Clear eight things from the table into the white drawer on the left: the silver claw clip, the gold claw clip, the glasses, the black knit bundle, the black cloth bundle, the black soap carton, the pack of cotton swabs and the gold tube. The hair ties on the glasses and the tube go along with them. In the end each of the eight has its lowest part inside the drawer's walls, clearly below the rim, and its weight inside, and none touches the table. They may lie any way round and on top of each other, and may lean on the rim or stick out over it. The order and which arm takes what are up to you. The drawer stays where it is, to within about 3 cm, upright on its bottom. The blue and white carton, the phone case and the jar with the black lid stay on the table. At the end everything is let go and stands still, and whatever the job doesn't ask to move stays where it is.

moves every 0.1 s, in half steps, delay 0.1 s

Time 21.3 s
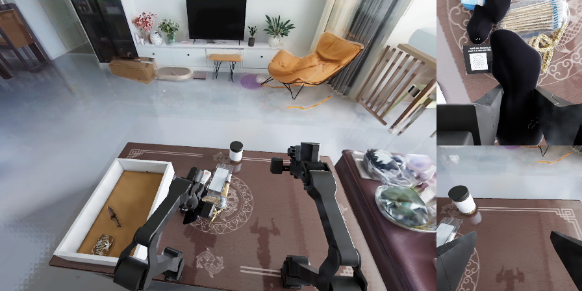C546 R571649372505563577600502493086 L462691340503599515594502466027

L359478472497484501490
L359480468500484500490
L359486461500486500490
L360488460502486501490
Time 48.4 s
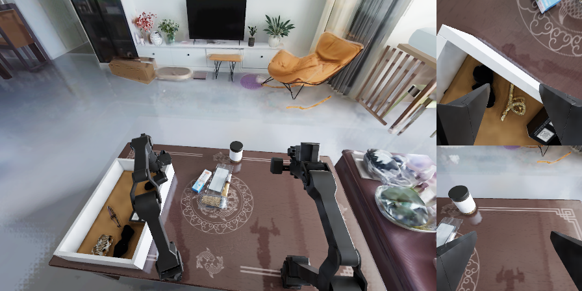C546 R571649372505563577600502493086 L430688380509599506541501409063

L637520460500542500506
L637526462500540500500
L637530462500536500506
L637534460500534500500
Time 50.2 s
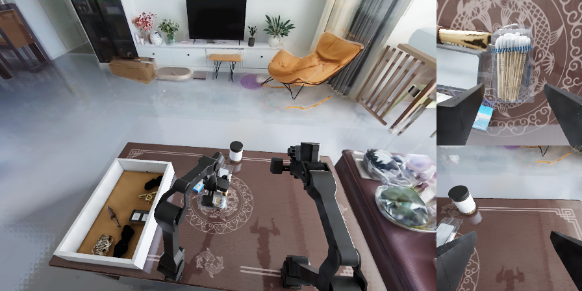C546 R571649372505563577600502493086 L488705364503600500483501401073

L501570503
L500554500
L501536503500500500486
L500528500498500499486
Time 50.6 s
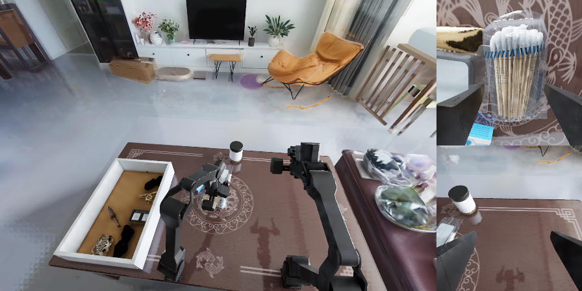C546 R571649372505563577600502493086 L488718365501600500480501402067

L501514503500500500460
L501506498500500500460
L500500500500500500460
L500500500500500500463
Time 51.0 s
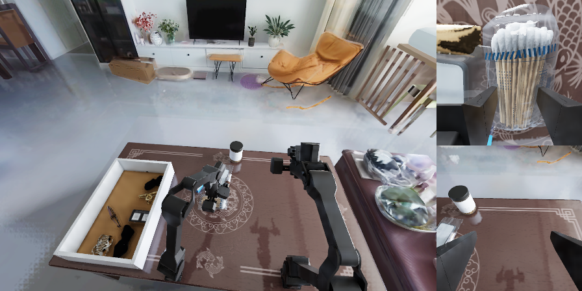C546 R571649372505563577600502493086 L488720365501600500480500402039

L500500500500500500463
L501500498500500500463
L500484500
L498470499
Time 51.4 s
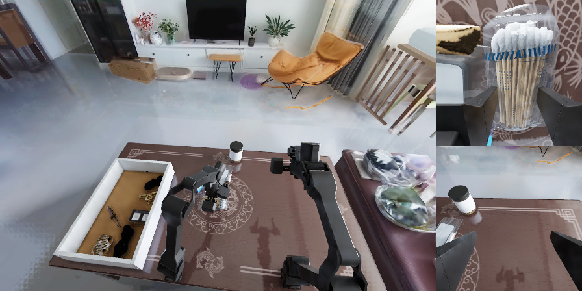C546 R571649372505563577600502493086 L488720365501600500480501402038

L492442498500494500490
L483426499500488500490
L474434499501484498490
L470450497501482498490
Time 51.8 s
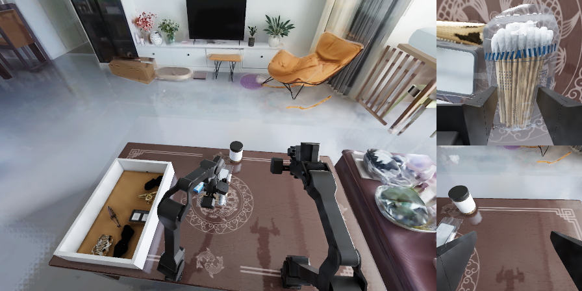C546 R571649372505563577600502493086 L486709365501600500484500401038

L480474500502488501490
L494490499
hold
hold
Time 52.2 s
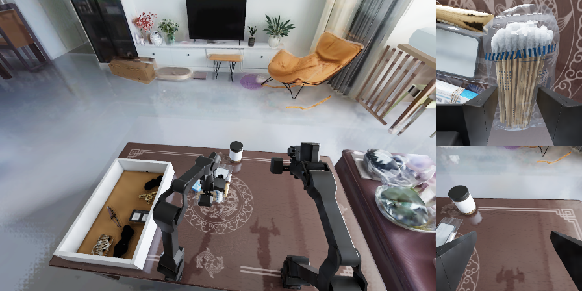C546 R571649372505563577600502493086 L483704365501600501491501400038

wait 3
L474480499500488500490
L451462497498474499490
L408448495499448497490
L378446492501430498490
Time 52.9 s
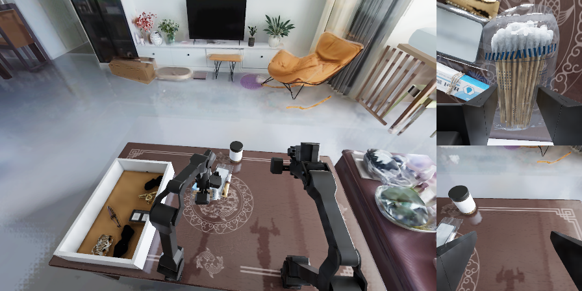C546 R571649372505563577600502493086 L473698364500600500508500400038

L365452493501420498490
L369460492500418500490
L371468493498416499490
L373474494501414498490
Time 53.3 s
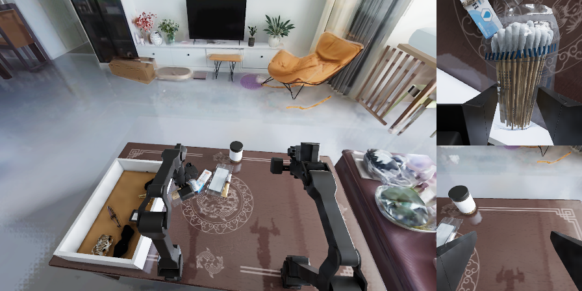C546 R571649372505563577600502493086 L447689364500600501562500421038

L375480493501414498490
L377484494501416498490
L375490493501416498490
L375492493501416498490
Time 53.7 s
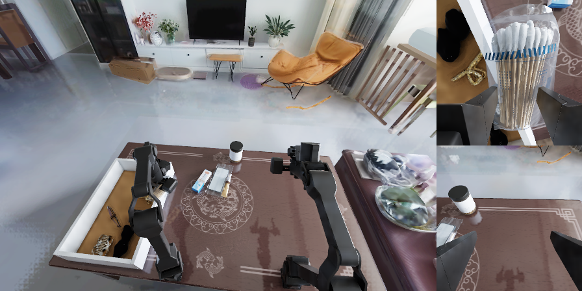C546 R571649372505563577600502493086 L424686363500600501593500462038

L373500494499414497490
L368506494501414498490
L364526494501418498490
L362538494501420498490
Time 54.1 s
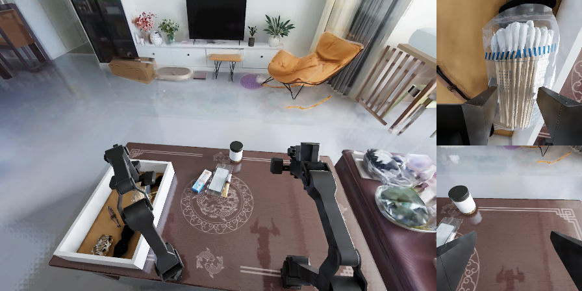C546 R571649372505563577600502493086 L395688362500600500596500528038

L384570495501428498490
L406592498501438498490
L445600501500458500490
L473590501500474500490
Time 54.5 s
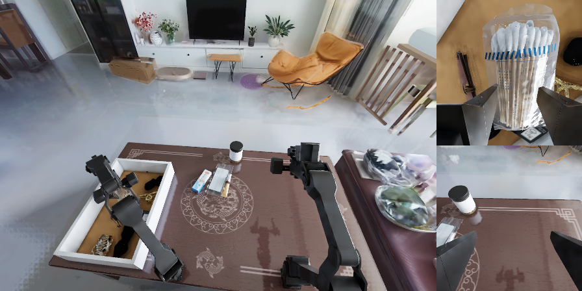C546 R571649372505563577600502493086 L375705361500600499575500566038

L493572501500488500490
L497556501
L500538500
L500530500
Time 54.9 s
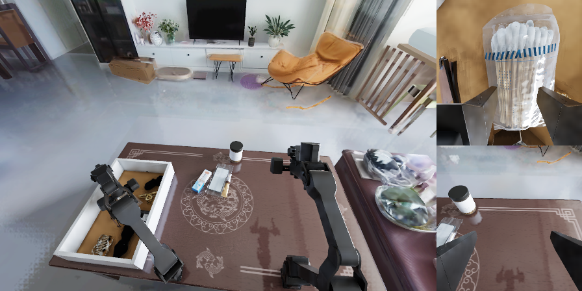C546 R571649372505563577600502493086 L375716361500600500572500569038

L500520500501500498526
L502510501500500500526
L502502501500500500524
L500500500500500500505
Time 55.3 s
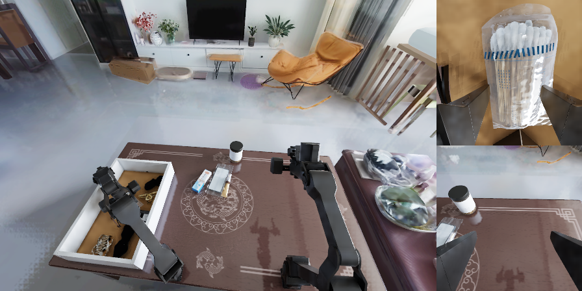C546 R571649372505563577600502493086 L375719361500600500572500569062

hold
hold
hold
hold
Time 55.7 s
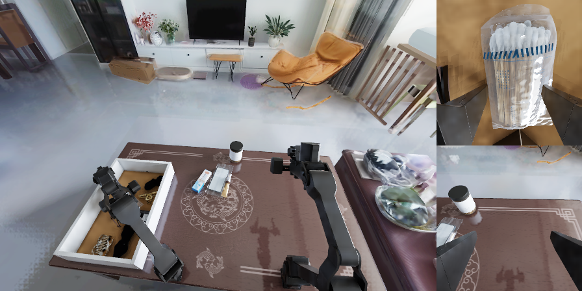C546 R571649372505563577600502493086 L375719361500600500572500569063

hold
L503478499
L505458498
L529424504500506500500
L549402509501510503500
L583404516503518503500
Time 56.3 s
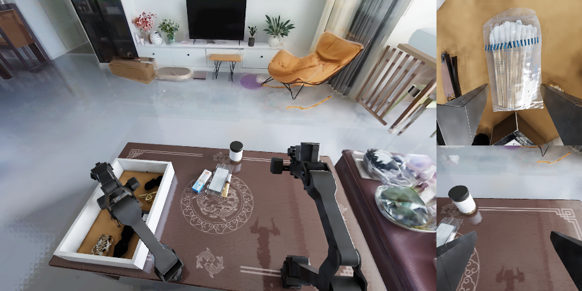C546 R571649372505563577600502493086 L378709362500600500574500568063

L606420518503522503500
L626442523503526503500
L634456525505528504500
L636472525505530504500
